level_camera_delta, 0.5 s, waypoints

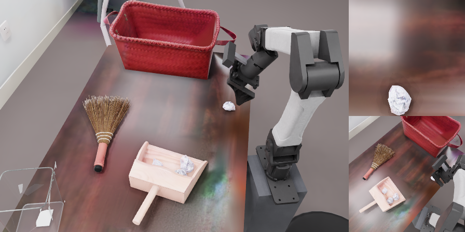R 221 772 814, -49 86 10, 19 -1 98, 73. Camera 837, 0 73 68, 100 0 0

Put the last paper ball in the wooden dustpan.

R478530495495502499500
